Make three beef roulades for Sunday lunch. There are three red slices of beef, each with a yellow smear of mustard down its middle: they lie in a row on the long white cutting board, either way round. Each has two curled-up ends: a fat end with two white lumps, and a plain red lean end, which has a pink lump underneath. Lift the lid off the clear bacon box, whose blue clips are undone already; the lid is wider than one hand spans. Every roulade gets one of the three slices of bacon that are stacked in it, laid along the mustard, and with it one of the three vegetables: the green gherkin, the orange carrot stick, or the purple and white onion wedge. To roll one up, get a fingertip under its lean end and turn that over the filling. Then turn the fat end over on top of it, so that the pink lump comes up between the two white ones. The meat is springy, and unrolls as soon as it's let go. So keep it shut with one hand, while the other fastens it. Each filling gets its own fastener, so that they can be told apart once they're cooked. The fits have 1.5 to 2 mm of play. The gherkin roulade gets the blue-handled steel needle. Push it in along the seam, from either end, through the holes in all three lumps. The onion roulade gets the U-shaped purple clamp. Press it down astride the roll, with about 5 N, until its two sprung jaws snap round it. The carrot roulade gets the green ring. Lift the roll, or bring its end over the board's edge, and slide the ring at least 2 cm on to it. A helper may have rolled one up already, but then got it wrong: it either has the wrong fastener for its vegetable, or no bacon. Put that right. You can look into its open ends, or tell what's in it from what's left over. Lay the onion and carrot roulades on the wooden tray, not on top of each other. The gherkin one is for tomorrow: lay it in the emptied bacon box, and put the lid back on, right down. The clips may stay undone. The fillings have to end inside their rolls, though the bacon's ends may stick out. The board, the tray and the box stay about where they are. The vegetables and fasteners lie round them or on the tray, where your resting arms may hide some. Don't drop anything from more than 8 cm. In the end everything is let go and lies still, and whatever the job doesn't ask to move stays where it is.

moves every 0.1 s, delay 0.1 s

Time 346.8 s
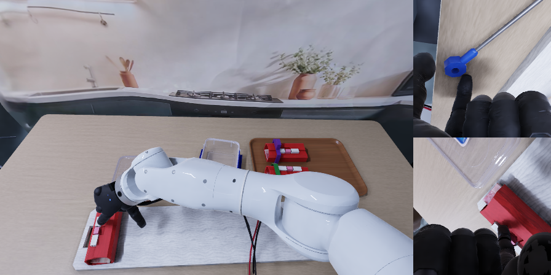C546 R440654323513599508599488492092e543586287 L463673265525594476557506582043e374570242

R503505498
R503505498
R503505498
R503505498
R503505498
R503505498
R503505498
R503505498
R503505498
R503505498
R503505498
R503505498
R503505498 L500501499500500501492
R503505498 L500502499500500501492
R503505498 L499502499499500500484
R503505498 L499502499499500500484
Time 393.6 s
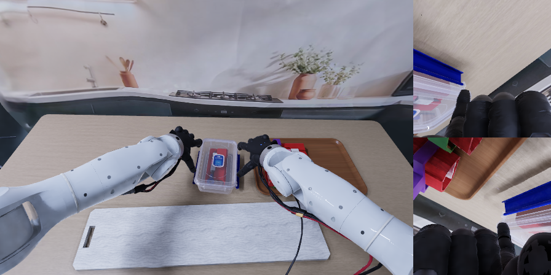C546 R537657368467594507495506400087e592598260 L481656374527596503514493599087e414587281

R492500500500495501500 L499502491499497500500
R492500500500495501500 L498502491499497500500
R492500501500496500500 L499502491500497500500
R494500500 L500502494
R494500499 L502502496
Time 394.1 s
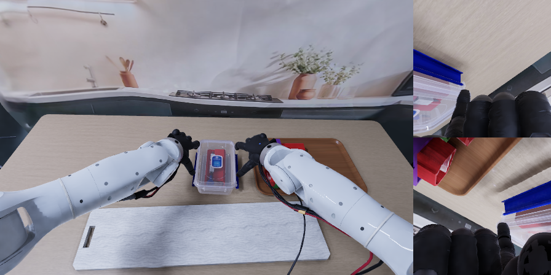C546 R536657369467594505501506400087e592597261 L480656371527596505508493599087e412588280

R494500499 L502502497
R495500499 L502502497
R495500499 L502502497
R495500499 L502502497
R494500499 L502502497
R494500499 L502502497
R495500499 L502502497
R495500499 L502502497
R495500499 L502502497
R495500499 L502502497
R495500499 L502502497
R498500499 L498502497
R501500498 L495502497
R506497498 L492499498
R510495499 L489496499
